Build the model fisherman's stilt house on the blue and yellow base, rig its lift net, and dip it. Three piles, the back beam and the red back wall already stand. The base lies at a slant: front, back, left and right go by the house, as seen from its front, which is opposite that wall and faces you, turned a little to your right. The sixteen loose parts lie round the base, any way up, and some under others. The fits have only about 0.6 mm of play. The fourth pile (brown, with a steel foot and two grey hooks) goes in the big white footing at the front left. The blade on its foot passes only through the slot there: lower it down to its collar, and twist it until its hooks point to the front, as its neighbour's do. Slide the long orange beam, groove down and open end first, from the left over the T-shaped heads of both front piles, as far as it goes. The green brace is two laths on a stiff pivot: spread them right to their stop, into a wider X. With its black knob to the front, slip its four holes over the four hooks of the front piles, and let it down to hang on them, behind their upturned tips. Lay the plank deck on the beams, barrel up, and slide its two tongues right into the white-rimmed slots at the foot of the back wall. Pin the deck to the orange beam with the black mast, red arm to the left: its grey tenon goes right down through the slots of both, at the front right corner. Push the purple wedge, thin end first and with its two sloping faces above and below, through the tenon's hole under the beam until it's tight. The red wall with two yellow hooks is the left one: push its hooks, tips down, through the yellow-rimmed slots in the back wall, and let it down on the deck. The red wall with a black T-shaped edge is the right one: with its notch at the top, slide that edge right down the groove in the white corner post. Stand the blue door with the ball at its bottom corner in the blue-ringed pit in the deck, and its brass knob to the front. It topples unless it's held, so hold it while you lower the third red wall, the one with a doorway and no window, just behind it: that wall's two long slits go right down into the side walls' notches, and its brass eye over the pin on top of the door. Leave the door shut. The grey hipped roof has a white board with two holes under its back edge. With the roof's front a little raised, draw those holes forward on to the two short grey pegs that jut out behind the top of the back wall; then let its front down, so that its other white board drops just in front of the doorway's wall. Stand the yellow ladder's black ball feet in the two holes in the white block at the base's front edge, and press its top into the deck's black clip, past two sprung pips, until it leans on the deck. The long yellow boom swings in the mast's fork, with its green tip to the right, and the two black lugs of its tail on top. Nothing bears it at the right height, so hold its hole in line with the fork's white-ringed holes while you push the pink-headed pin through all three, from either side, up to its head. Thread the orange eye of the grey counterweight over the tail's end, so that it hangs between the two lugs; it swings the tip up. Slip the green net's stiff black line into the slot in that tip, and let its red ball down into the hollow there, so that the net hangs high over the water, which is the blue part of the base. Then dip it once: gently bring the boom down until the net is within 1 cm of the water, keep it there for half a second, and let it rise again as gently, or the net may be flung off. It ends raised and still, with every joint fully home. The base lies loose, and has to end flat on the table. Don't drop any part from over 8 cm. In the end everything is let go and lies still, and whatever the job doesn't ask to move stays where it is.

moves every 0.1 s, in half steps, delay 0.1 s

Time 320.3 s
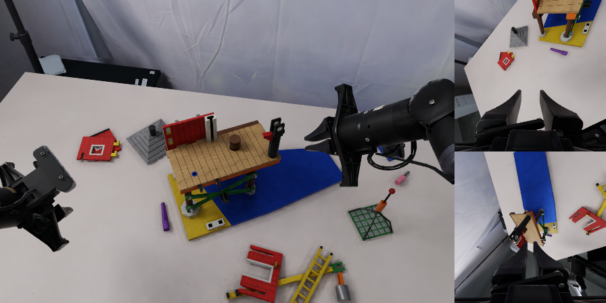C552 R537622347450577540501546411010 L427641328509585553561537430035

R492444513537480465500 L522516509497542529500
R491444518537480465500 L524516508496542527500
R489442520537480465500 L524516508497542529500
R486446525537478465500 L526514510498542527500
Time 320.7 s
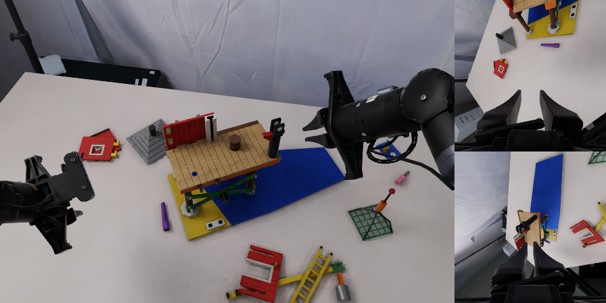C552 R536615347459578547520558421010 L431644329508588547538541417035

R484448527537478465500 L526514510499540529500
R483456531537476465500 L526514510499540529500
R481460534535476466500 L526514510501542528500
R478466538533476464500 L528516508500542526500
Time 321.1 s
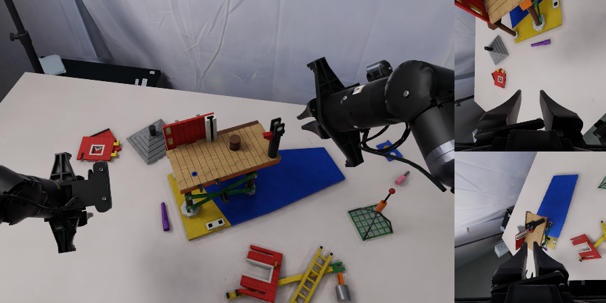C552 R533609350466577554541564434010 L436647330505590544512543410035

R477474542533476464500 L528516508500542526500
R476490551530476463500 L530516509500542526500
R475504555526474461500 L532516509500542526500
R475520559524474462500 L534518509500542526500
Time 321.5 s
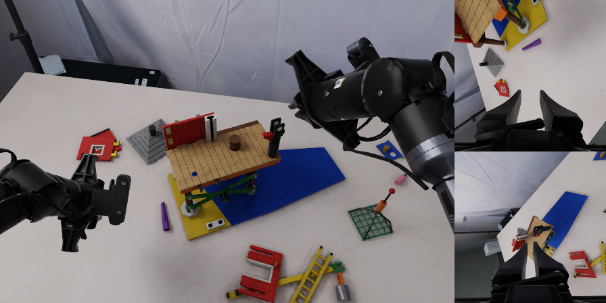C552 R529606354473575561560562450010 L441651331502591541485541410035

R476530561522474460500 L534518509502544526500
R479544558518476464500 L534518507502544526500
R480554552513478467500 L534518507502544526500
R486546539511486480500 L536518506502544526500
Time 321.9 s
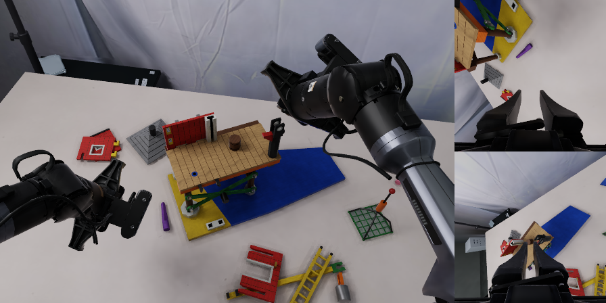C552 R526612361479575563578552464010 L446654331499592539460536416035

R492540526508492488500 L537520506502544526500
R493536517507494495500 L539520506502544524500
R492534513506496497500 L539522504502544524500
R492536513506496497500 L541524503504544524500
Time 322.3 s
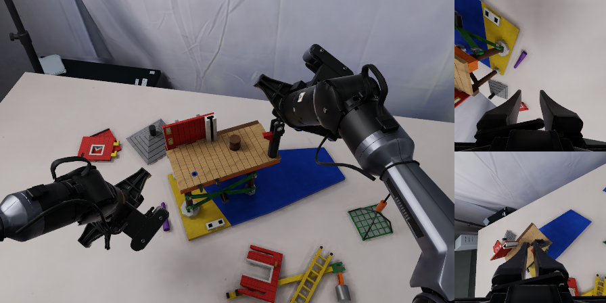C552 R526619364482575563582547468010 L452658331496592539437528428035

R492536513 L541524503504544524500
R492526513 L543524501504544524500
R492514513 L542526499502544524500
R492508512 L544528497502544524500
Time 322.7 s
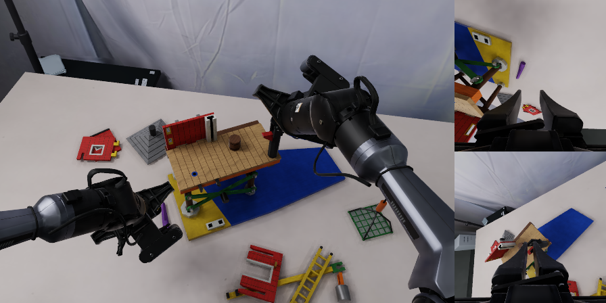C552 R526624364481575564582548468010 L458663331493591540419518444035

R494508511 L544530497502544524500
R493508509 L540530497504542522500
R493508509 L534526498503538520500
R495508509 L528520499502530514500
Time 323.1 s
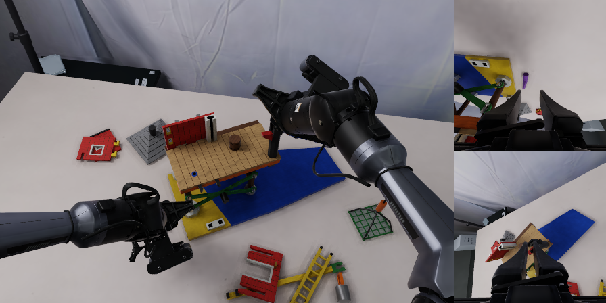C552 R525623364481574565582548469010 L464668330490591541408508462035

R497508505 L517518503504520510500
R498508502 L509516507503512506500
L504514510503508504500
L502514510
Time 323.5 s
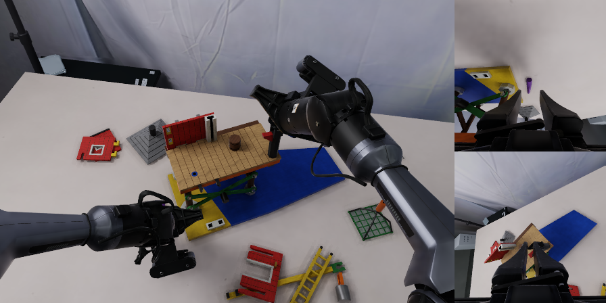C552 R525624365481573565583548470010 L466672330489590543404501473035

L500514510
L498514511
L495512509
L495508507
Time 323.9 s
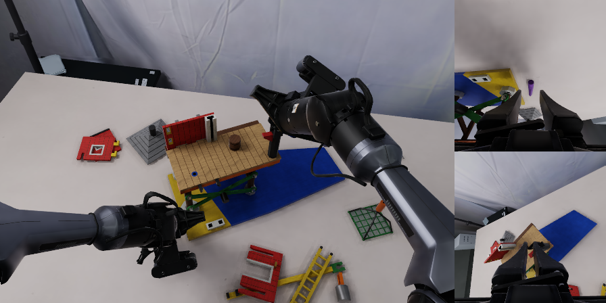C552 R525624365481573565583548470010 L467674331490590543403501476035

L494504503
L494502501
L492502501
L492502501
L494502501
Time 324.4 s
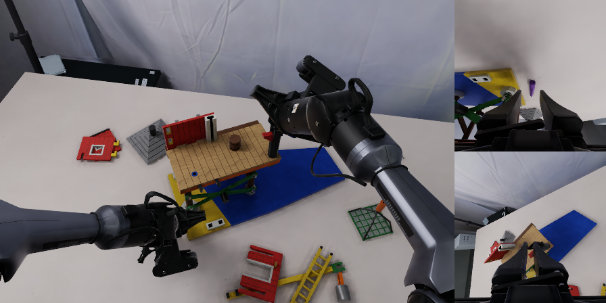C552 R525624365481573565583548470010 L468675332491590544403502476035

L496502499
hold
hold
hold
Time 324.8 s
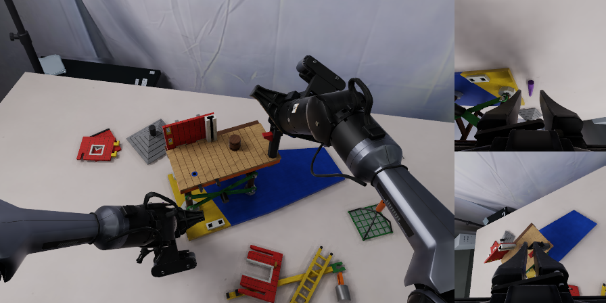C552 R525624365481573565583548470010 L467675332490589544403501476035

R500506500
R500512500
R500514500
R500512498
R502512498
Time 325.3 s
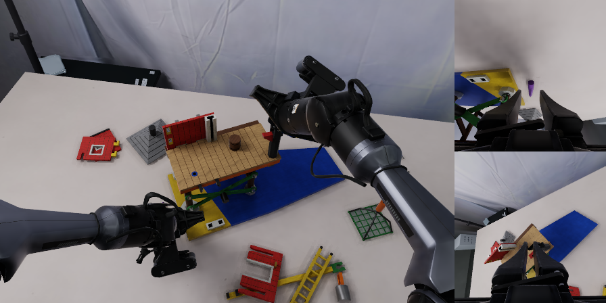C552 R525624366481573566583548471010 L467675332490589544403501476035

R501510496
R501510496
R501512496
R501510496
R501510496
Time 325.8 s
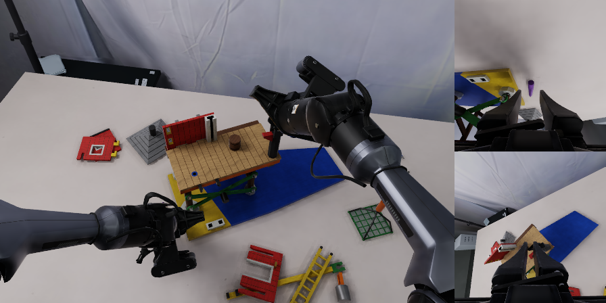C552 R524625366481572566583548471010 L467675332490589544403501476035

R501510496
R501510496
R499508496
R499508496
R502508498
R500508498
R500506498
R500506498
R500506500
R500506500
R500506498
R500504500
R500504500
R500504500
R500504500
R500504500
R500504500
R504482499 L524486508499494492474
R508460499 L547472514499486484474
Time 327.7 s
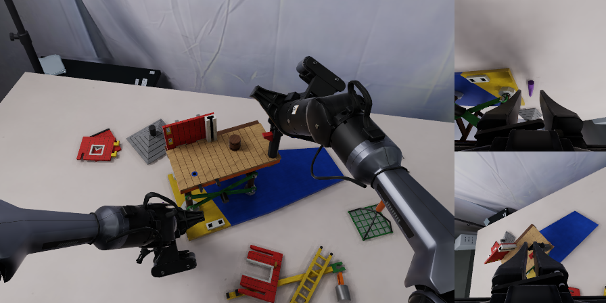C552 R525625366481572566583548471010 L467675332490589544403501476035

R508454499 L556464517499484480486
R504450501 L547468513497486484500
R503448506509502503500 L534478509496490488500
R503444508511502504500 L527484506497494492500
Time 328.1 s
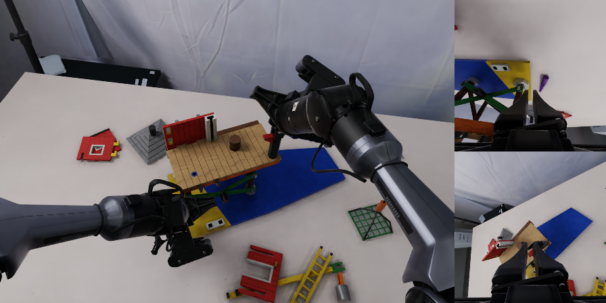C552 R525625364482577561584544469010 L475670335497590544406512469008

R504440510513502504500 L523486504497496492500
R502438510515502504500 L519488503497496494500
R502438512515502506500 L517490503497496494500
R502436512517502505500 L517490503497496496500
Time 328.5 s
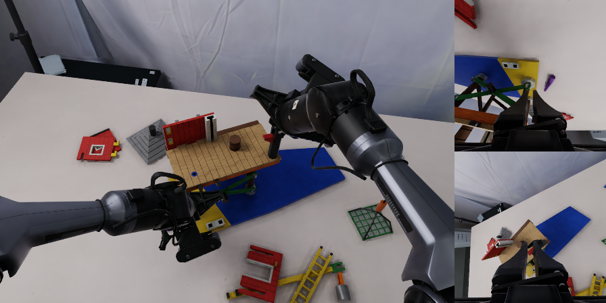C552 R525624363483579559584543467010 L479667336500590543407517466008

R502434512517502505500 L517490503497496496500
R502432514517502505500 L515492504
R502434514517502505500 L511496502
R501434516519502505500 L506498501
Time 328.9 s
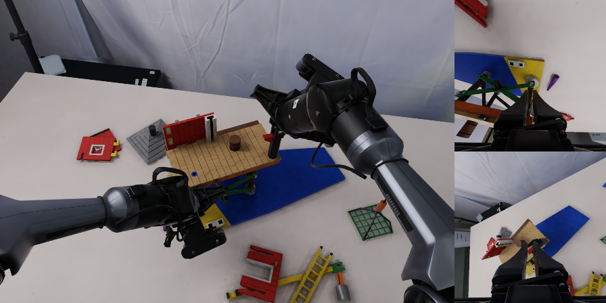C552 R525624363483579559584543467010 L481665336502590543408519465008

R501434516521502505500
R501436516521500505500
R501436516521500507500
R501438516519500505500
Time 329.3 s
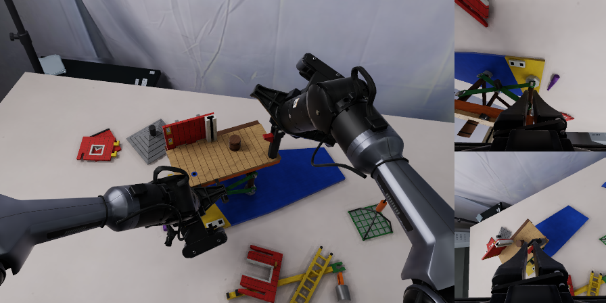C552 R525624363483579558584543466010 L481665337502590543408519464008

R500446514517500505500
R500460510513500504500
R501480504507500503500
R498494502
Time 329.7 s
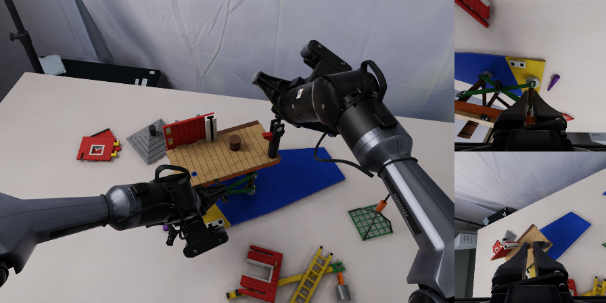C552 R525617365482575564583546469010 L482665337501591542408518464008

hold
hold
hold
R501494492500500500529 L521482507500496488500
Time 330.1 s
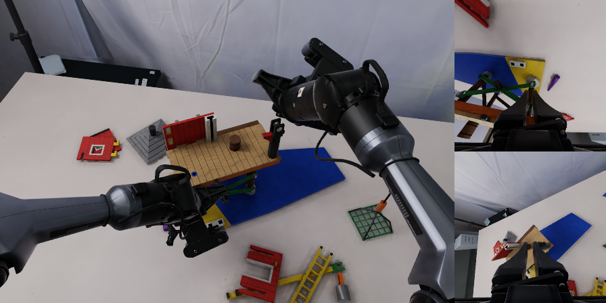C552 R525616365482574565583547470010 L482665337501591542408518464008

R503488483500500500529 L544462511498494478500
R506482477498500500516 L561446516497492472500
R507490479 L545460513499494480500
R502494465496502499500 L539458516499492480500
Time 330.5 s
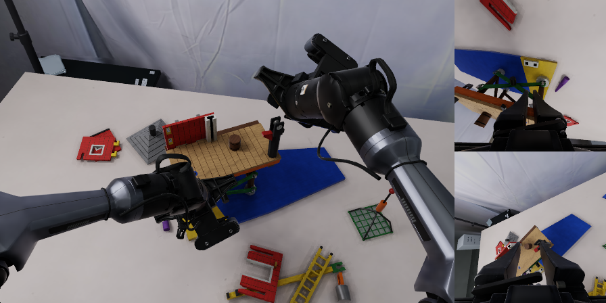C552 R526613363481573566583548471037 L489660338510590542412527462008

R498490452496504499500 L541454517498492478500
R492486439496506501500 L553442524497490472500
R492494453496504499500 L539458518499494480500
R499492445496504499500 L538458520499494480500
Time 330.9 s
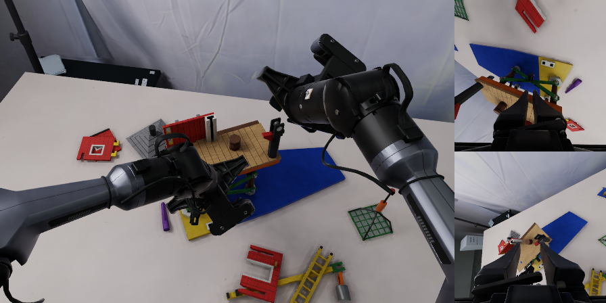C552 R526608357481572567581550469037 L497652341519589542417537458008

R505488432496506499500 L539454526498494478500
R507482418496508501500 L546442533500492474500
R506488438496506501500 L535454525501494480500
R508492438498506500500 L535454527503496479500
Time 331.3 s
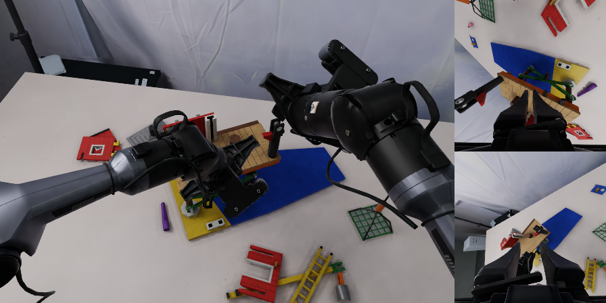C552 R526603347482571568579552467037 L504644345528586542424547455008

R511494429498504500500 L537450530502496477500
R515492416498506500500 L545440539504494473500
R510496438 L534452531504496477500
R514500435500504500500 L534450531504496477500
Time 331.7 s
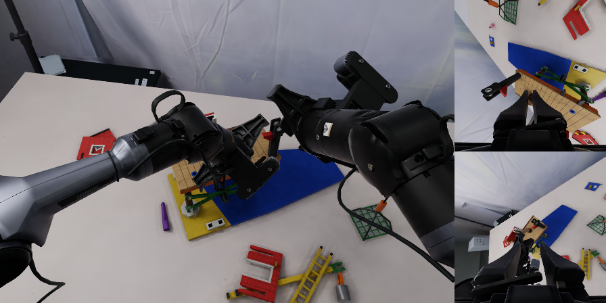C552 R527599337482569570577554466037 L511637350537582544431556454008

R516504428500504500500 L539444538508498474500
R518502416500504502500 L546432545509498470500
R514502439 L534446535508498476500
R514508437502504502500 L532446533510498476500
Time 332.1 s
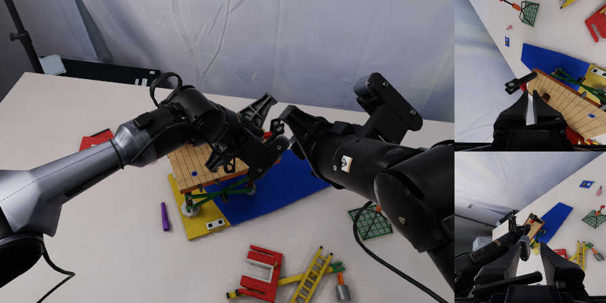C552 R529596325481566572575557467037 L517629355546576546438565455008

R516516428504502501500 L536442537512498474500
R519518418504502501500 L543434541513498469500
R508520428510498500500 L543438539513500467500
R498528438512494498500 L540448534513500469500
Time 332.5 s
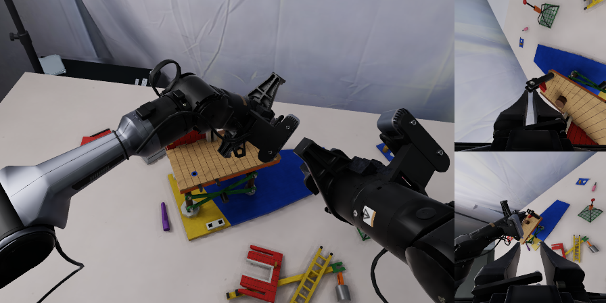C552 R531596315480564574573560468037 L522623359553569549446572457008

R471540470511490492500 L530476521511500478500
R445542501512486486500 L520498511508500487500
R448536515510488484500 L511508504505500493500
R443534524507488483500 L506514501
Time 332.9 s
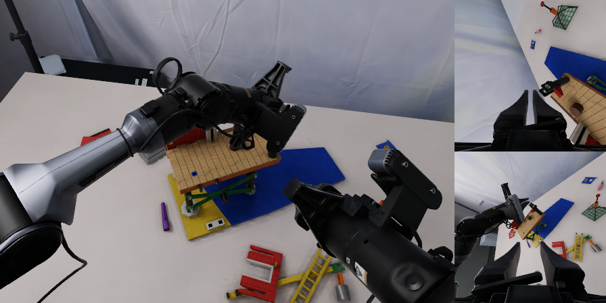C552 R526600307476557578576562478037 L527619363561560552454580462008

R434542531503486479500 L506516499
R425546535502484477500 L506518499
R445534525503488481500 L504512499
R445536523503490481500 L504512499
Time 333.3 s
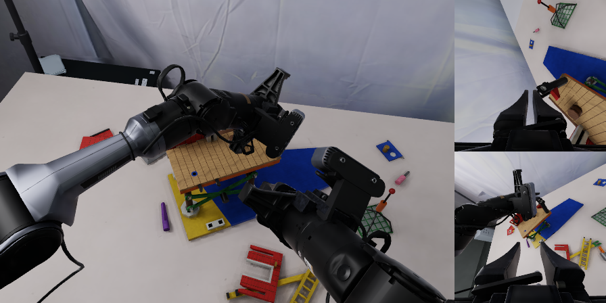C552 R516606312475559577583554485037 L527622363561560552454580461008

R439536524503490481500 L506512499
R428544528503486479500 L506516501
R445536523503490483500 L506512499
R447540521503490483500 L504510497
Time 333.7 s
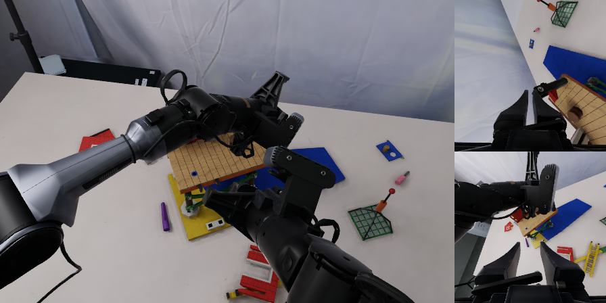C552 R507610315476560576588547490037 L527623364561559553455581462008

R443546522503488481500 L501512496
R433554523503486479500 L501512496
R448542517501490484500 L501512496
R450546514501490484500 L501512494
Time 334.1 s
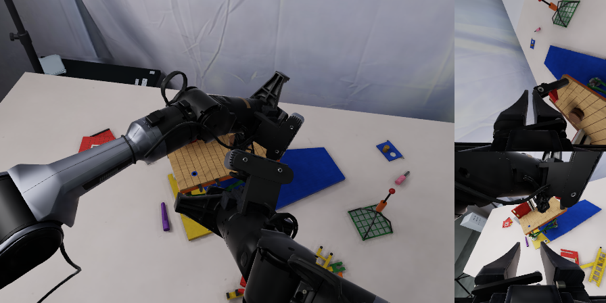C552 R497618319476562575592539497037 L528623364562557553456582463008

R448554517501490482500 L501510494
R440566518501488480500 L499510494
R456552513501490484500 L497510496
R457554511501490484500 L498510498
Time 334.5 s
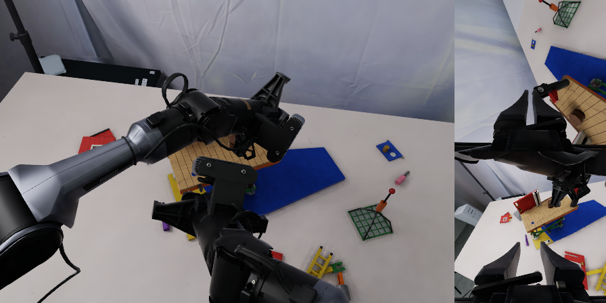C552 R489626322477564574595531503037 L528623364563557554457582464008

R453560512501490482500 L498508498
R445572513501488480500 L498508498
R461558509499490484500 L498508498
R465560508499490484500 L498508498
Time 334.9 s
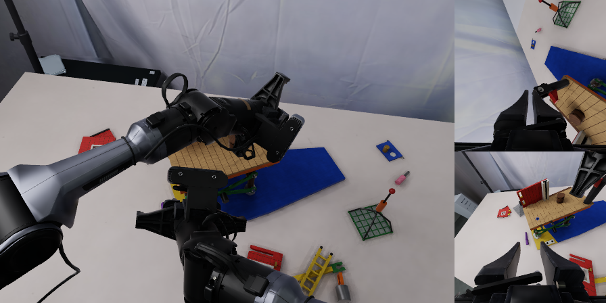C552 R483634324478566572597524507037 L528623364563557554457582464008

R463566510501490484500 L498506498
R457578511501488480500 L500506498
R469562507499490484500 L500506498
R473564507499490484500 L500506498
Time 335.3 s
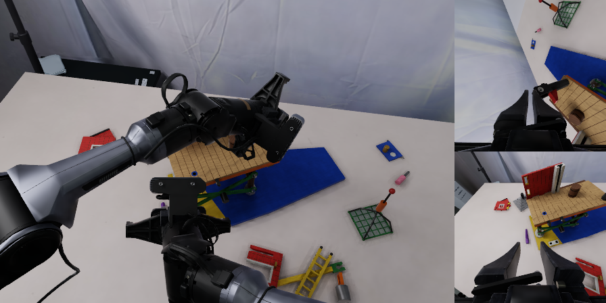C552 R477643326480568571598516512037 L528623364563557554457582463008

R471570507499490482500
R467584508501488480500
R476566504499492484500
R483566507500492486500
